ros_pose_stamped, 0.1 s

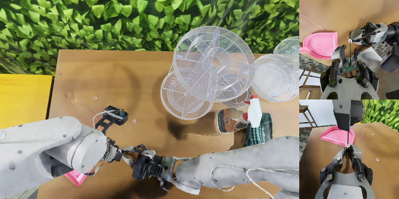R 298 57 60, 31 94 -16, 95 -30 6, 14. L 300 81 129, -6 -18 -98, -41 -89 19, 21. Camera 299 7 720, 29 -7 -96, -1 -100 7
right_pose: {position: {x: 0.2978, y: 0.0566, z: 0.0600}, orientation: {x: -0.603, y: -0.465, z: -0.536, w: 0.366}}
right_gripper: {position: 0.0142}
left_pose: {position: {x: 0.2996, y: 0.0805, z: 0.1288}, orientation: {x: 0.972, y: -0.213, z: -0.012, w: 0.096}}
left_gripper: {position: 0.0210}

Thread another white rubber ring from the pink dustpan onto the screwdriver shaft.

right_pose: {position: {x: 0.2977, y: 0.0566, z: 0.0601}, orientation: {x: -0.603, y: -0.465, z: -0.536, w: 0.366}}
right_gripper: {position: 0.0000}
left_pose: {position: {x: 0.3069, y: 0.0849, z: 0.1703}, orientation: {x: 0.972, y: -0.212, z: -0.006, w: 0.098}}
